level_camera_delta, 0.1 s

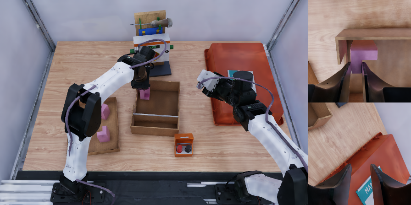R 217 745 532, -44 41 80, 48 -64 60, 31. L -65 864 596, 4 88 47, 100 0 -8, 17. Camera 947, -1 86 51, 100 1 0

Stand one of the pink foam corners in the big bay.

R500500500500500500501 L499504510504499498515
